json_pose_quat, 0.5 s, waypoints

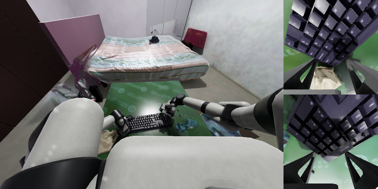R 486 -156 19, 1 -1 -100, 53 85 0, 82. L 333 218 15, 1 0 -100, -70 -72 -1, 83. Base. Camera 63 57 695, 71 1 -71, 1 -100 -1
{"right": {"position": [0.486, -0.156, 0.019], "rotation": [0.005, 0.277, 0.961, -0.004], "gripper": 0.082}, "left": {"position": [0.333, 0.218, 0.015], "rotation": [0.000, -0.926, 0.377, -0.007], "gripper": 0.083}, "base": [0.000, 0.000, 0.000]}

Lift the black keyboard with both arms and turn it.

{"right": {"position": [0.483, -0.148, 0.029], "rotation": [0.003, 0.275, 0.961, -0.002], "gripper": 0.070}, "left": {"position": [0.334, 0.206, 0.026], "rotation": [-0.006, -0.925, 0.379, -0.009], "gripper": 0.078}, "base": [0.000, 0.000, -0.001]}
